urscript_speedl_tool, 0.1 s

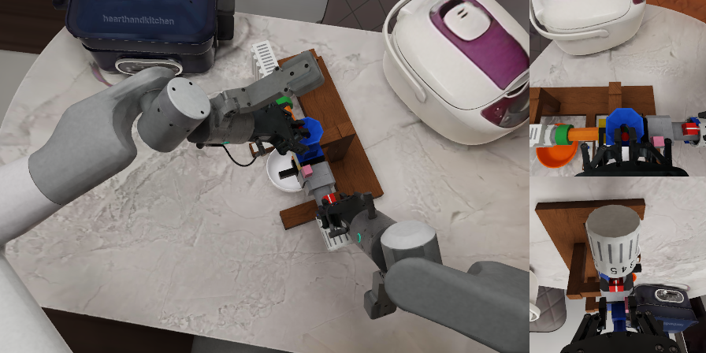R 120 695 178, -16 86 49, -94 1 -33, 26. L 57 651 294, 67 70 26, 37 -1 -93, 9. Camera 949, 0 95 31, 100 0 0

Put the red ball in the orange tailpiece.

speedl(in_tool([0.000, 0.000, 0.000, 0.00, 0.00, 0.00]), a=5) # right
rq_move(163) # right
speedl(in_tool([0.012, 0.022, 0.027, -0.04, -0.02, 0.02]), a=5) # left
rq_move(255) # left
